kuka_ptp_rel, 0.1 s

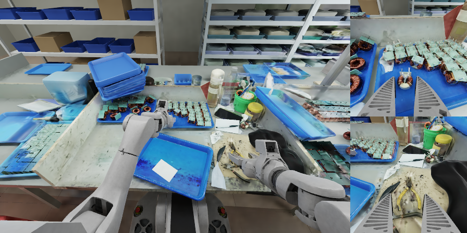R joints -112 -1 6 -160 5 -70 2, 245 -252 50, 74 0 -67, 0 -100 -1, 78. L joints 64 0 15 -110 -10 63 11, 509 70 28, 77 -15 -62, -18 -98 0, 53. Base. Camera -109 27 580, 75 1 -66, 1 -100 0

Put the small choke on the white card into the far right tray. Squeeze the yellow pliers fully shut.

R: PTP_REL {A1 0.23, A2 0.00, A3 0.00, A4 0.58, A5 -0.02, A6 0.29, A7 0.00}
R: GRIP(79.3)
L: GRIP(53.9)
